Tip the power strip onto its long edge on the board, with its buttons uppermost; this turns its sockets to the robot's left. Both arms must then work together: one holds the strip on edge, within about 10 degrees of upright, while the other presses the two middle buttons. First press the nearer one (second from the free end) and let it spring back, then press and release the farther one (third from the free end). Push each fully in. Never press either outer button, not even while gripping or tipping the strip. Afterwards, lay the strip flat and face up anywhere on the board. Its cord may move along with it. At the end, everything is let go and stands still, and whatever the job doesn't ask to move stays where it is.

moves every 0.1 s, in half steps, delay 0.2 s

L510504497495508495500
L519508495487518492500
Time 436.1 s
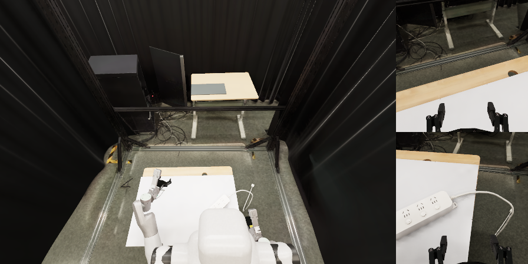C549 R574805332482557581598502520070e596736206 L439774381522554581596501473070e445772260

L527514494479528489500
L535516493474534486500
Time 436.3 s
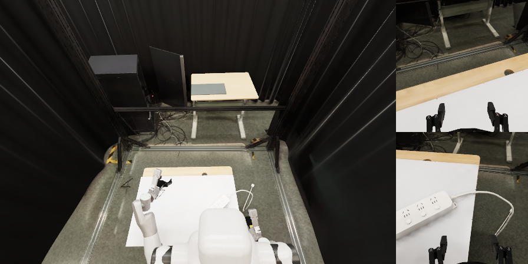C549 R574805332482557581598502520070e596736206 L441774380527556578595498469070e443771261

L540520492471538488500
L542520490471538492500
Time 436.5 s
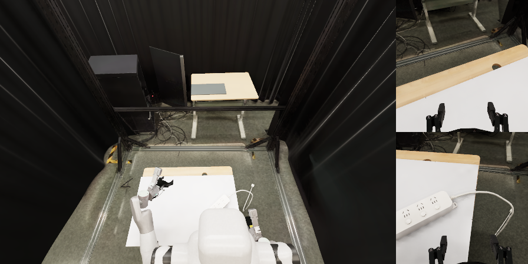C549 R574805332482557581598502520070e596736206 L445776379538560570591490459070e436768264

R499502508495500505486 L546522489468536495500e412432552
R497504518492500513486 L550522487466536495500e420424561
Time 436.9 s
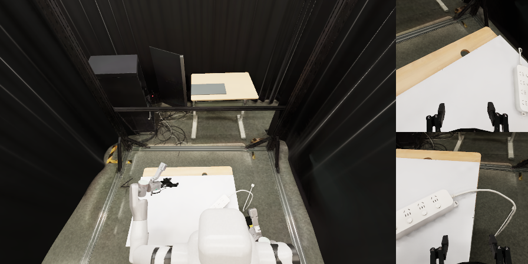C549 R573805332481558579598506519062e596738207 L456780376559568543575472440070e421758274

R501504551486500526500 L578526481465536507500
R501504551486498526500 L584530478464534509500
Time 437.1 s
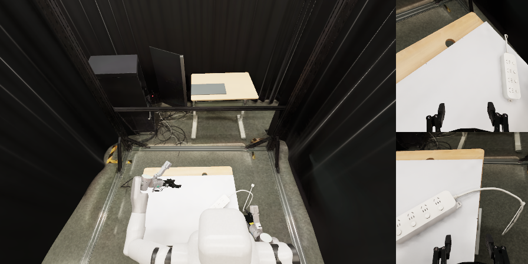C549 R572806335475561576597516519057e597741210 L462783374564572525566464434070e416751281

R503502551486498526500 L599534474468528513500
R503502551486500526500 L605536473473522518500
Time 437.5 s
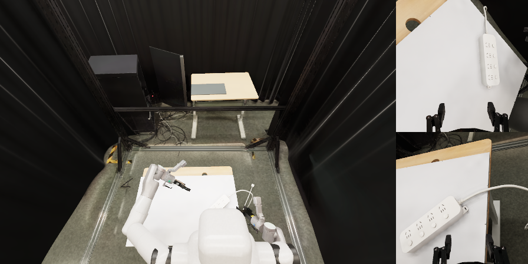C549 R572808343462563568591537516056e598751220 L480790368561579493555451432070e416740299

R503504551484500526500 L613548462492496527500e519408576
R500502553486500526500 L627560450493490533500e542438571
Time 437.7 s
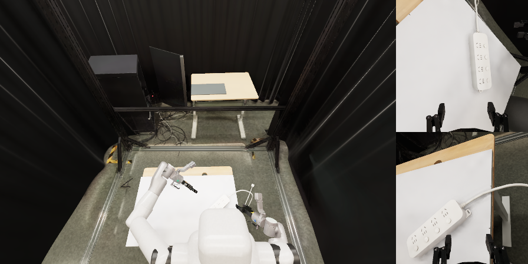C549 R571809347456563563587547514056e599756227 L492792366559579487553449432070e419736305

R501504551486500526500 L639572437500484538500e558484557
R501502551484500528500 L648584425506480543500e575512551
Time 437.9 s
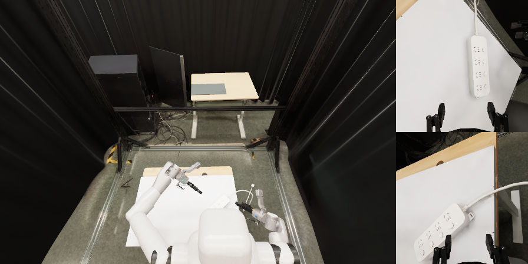C549 R571810351449563559582556511056e599760234 L500794365556582487556451433070e420731310

R502502545487500522500e525514562 L650600413520484543500e586528545
R502500539491502517500e529504551 L654614401532488545500e601544541
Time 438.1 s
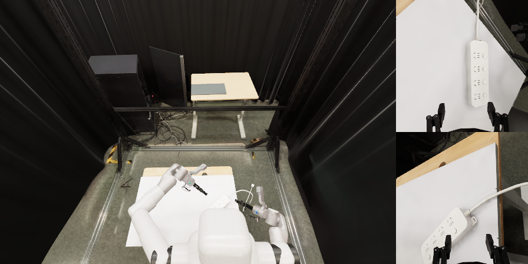C549 R570811355443561555576565507056e600763240 L509798364552585490561455434070e423730313

R503504523493500509500 L628610399535498539500e591546529
R502504514495498507500 L597600403534508531500e576544517
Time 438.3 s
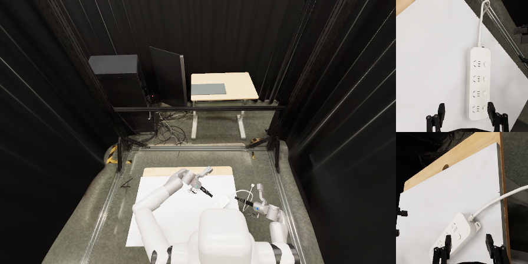C549 R570811359438558553570571504056e602764246 L518803362546589498566464434070e428731316

R501500510 L560568422522514517500e547530507
R501500504 L526534457510514503500
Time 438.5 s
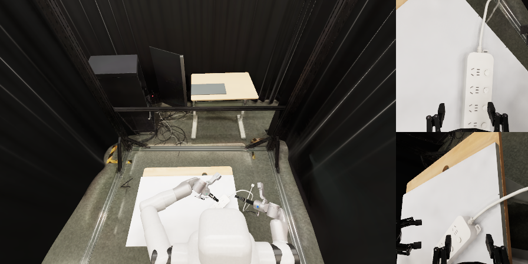C549 R570811361437557552568573502056e603764249 L528812356536593509570479432070e434735318

Re522490499 L503510496506506501500
Re523490497 L501504494
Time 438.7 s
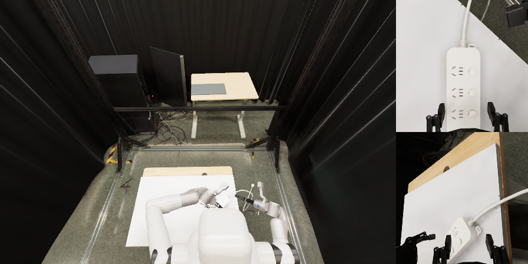C549 R571811362436557551567574502056e604764250 L533818349533594513567487427070e439737319

R503506496
hold
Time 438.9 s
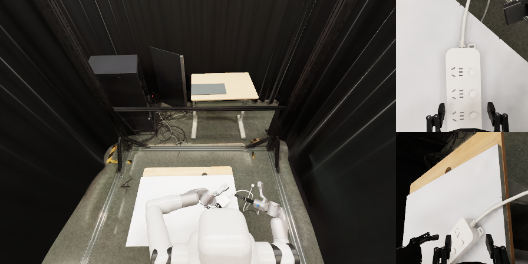C549 R570811362435556551567575502056e605764251 L533819349533593514566488426070e439738319

hold
hold
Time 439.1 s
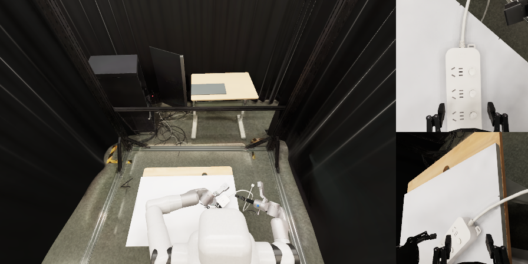C549 R571811362436557551567574502056e606763251 L534819349533593514566488425070e439738319

hold
hold
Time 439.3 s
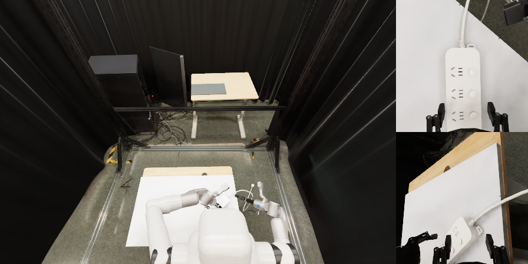C549 R570811362435557551567574502056e606763250 L534819349533593514566488425070e439738319

L500504502
L501510504
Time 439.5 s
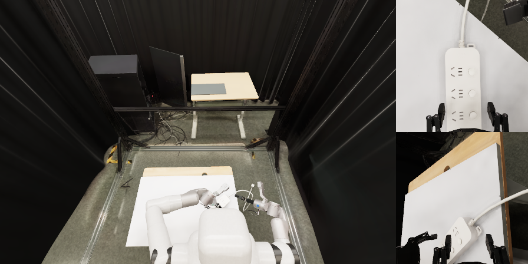C549 R570811362435557551567574502056e607763250 L534819349533594514565488425070e439738319

L501510504
L499510504
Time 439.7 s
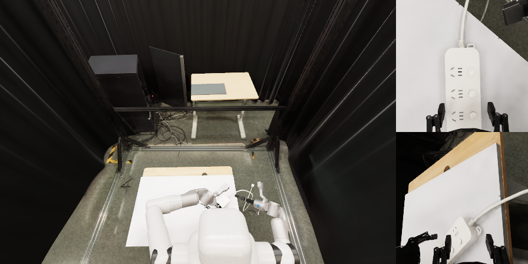C549 R570811362435557551567574502056e607763250 L534819349533593514565488425070e439738319

L501512506
L499514506
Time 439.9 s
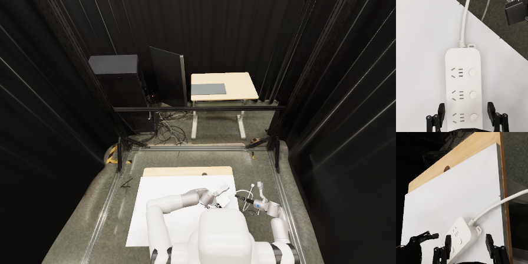C549 R570811362435557551567574502056e607763250 L534820349533594514565488425070e440738319

L499514504
L499514504
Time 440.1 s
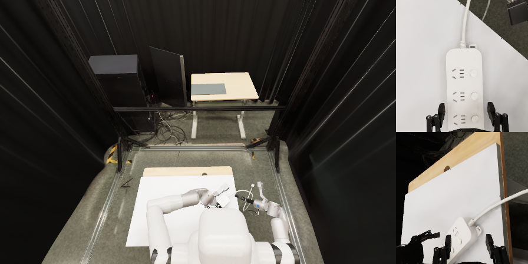C549 R570811362435557551567574502056e607763250 L534821350533594514565488425070e440738319

L502512502
L502512500
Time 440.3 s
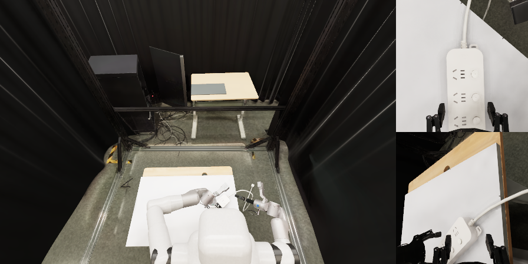C549 R570811362435557551567574502056e607763250 L534822350533594514565488425070e440738319

L500512500
L500512500
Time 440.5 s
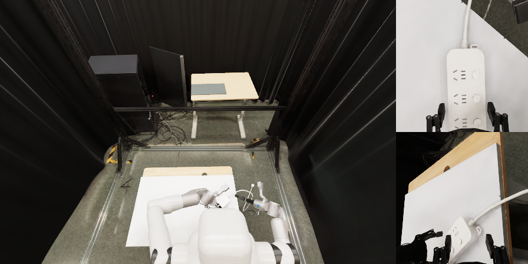C549 R570811362435557551567574502056e607763250 L534823350533594514565489425070e441739319

L503508496
L507506493
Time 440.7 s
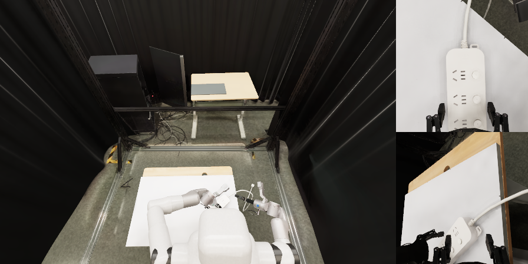C549 R570811362435557551567574502056e607763250 L534824350533594514565488425070e441739319

L505504495
L505506495
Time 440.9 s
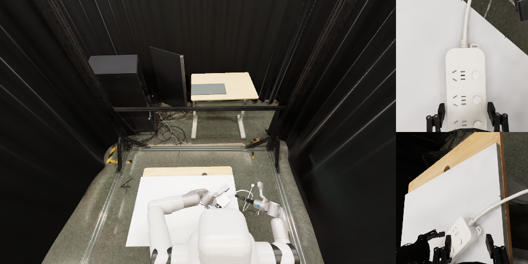C549 R570811362435557551567574502056e607763250 L534825350532594514565489425070e441739319

L502510498
L502510498
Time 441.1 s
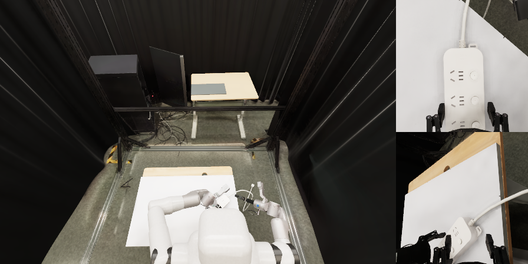C549 R570811362435557551567574502056e607763250 L535825349532594514565489425070e442740318

L500510498502498500500
L500512498504498503500
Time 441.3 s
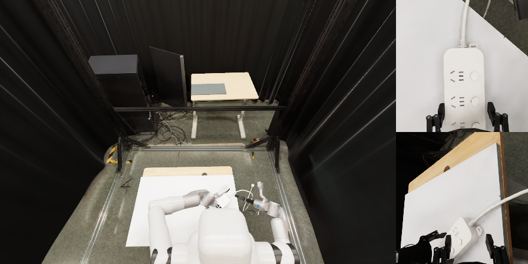C549 R570811362435557551567574502056e607763250 L535826349532594514565489425070e442740318

L501512496
L502510498509500507500
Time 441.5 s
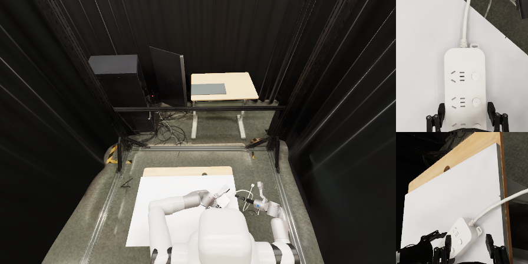C549 R570811362435557551567574502056e607763250 L535827349532594515566490425070e442741318

L500512502516500514500
L503508496511502510500
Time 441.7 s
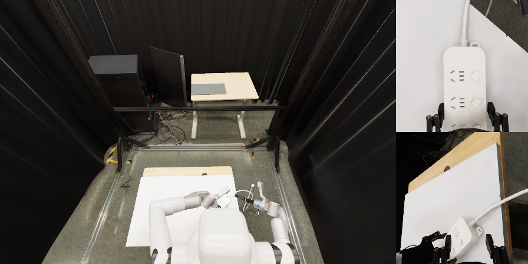C549 R570811362435557551567574502056e607763250 L535828349530594517566492425070e443741318

L505502495
hold
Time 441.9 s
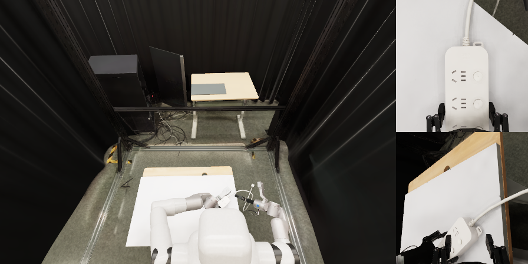C549 R570811362435557551567574502056e607763250 L535829349526594522566500425070e445742318

hold
hold
